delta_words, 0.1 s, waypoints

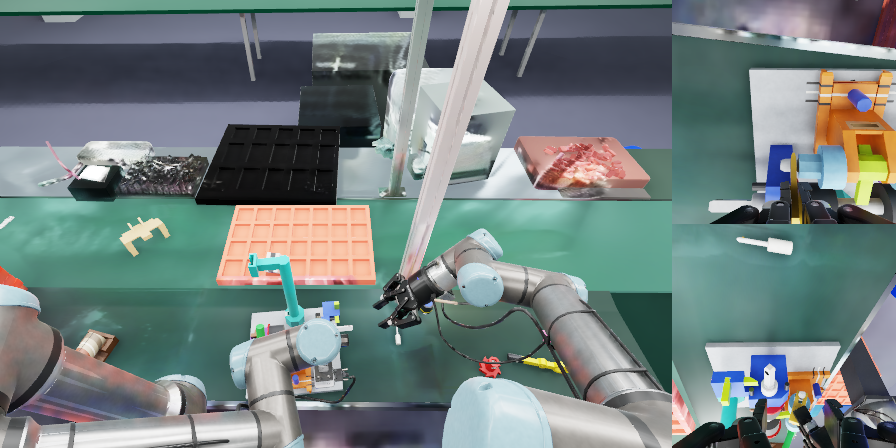R 110 811 442, -70 70 -17, 16 -7 -98, 50. L -38 865 395, -3 91 41, -100 1 -10, 9. Camera 974, 0 73 68, 100 0 0

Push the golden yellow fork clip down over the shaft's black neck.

R right 0 close 1 L left 2 up 2 tipaway 0 close 9
